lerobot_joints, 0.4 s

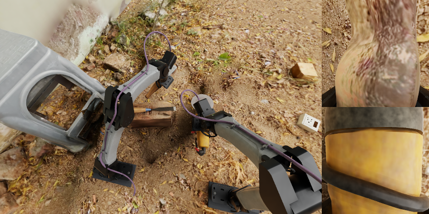R joints 32 101 59 -36 6 25, 299 -124 82, 23 1 -97, 11 -99 1, 60. L joints -21 138 122 -53 -17 9, 530 134 128, 42 14 -90, -39 -87 -31, 65. Camera 65 -3 781, 40 15 -90, 20 -98 -8
{"right_j1.pos": 32.3, "right_j2.pos": 100.9, "right_j3.pos": 58.7, "right_j4.pos": -35.8, "right_j5.pos": 6.4, "right_j6.pos": 25.4, "right_grip.pos": 67, "left_j1.pos": -21.3, "left_j2.pos": 137.7, "left_j3.pos": 121.7, "left_j4.pos": -53.3, "left_j5.pos": -16.6, "left_j6.pos": 8.7, "left_grip.pos": 73}

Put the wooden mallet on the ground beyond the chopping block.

{"right_j1.pos": 36.8, "right_j2.pos": 102.9, "right_j3.pos": 52.3, "right_j4.pos": -17.5, "right_j5.pos": 13.1, "right_j6.pos": 32.8, "right_grip.pos": 22, "left_j1.pos": -20.0, "left_j2.pos": 148.6, "left_j3.pos": 124.5, "left_j4.pos": -42.6, "left_j5.pos": -14.5, "left_j6.pos": 14.0, "left_grip.pos": 27}
